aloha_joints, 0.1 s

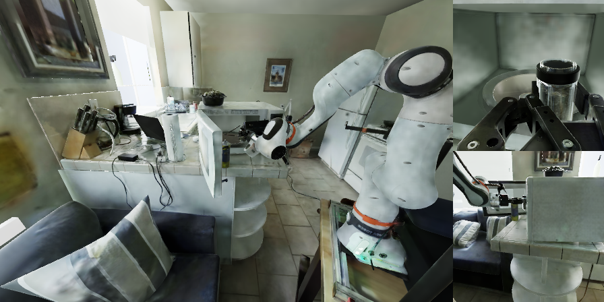R joints 8 0 -11 -138 -133 125 -31, 632 -161 495, 76 -65 -4, -65 -76 0, 43. Camera 269 670 775, 46 -79 -41, -86 -51 1
[0.134, -0.003, -0.191, -2.403, -2.323, 2.181, -0.533, 0.51]

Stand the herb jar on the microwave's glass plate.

[0.064, 0.227, -0.237, -2.123, -2.396, 2.312, -0.482, 0.04]
